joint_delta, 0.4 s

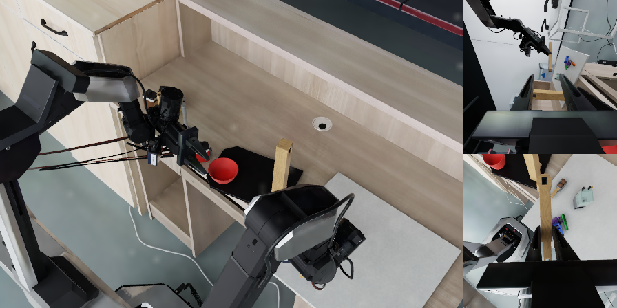R joints -13 114 -35 -25 35 -40, 355 -321 156, 49 47 -73, 61 -79 -9, 20. L joints -27 147 -69 -69 -74 98, 357 -26 207, -20 -98 -2, -15 5 -99, 45. Camera -151 -547 1073, 50 43 -75, 65 -76 0

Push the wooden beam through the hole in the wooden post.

R594462451605512472480 L500500500500500500499
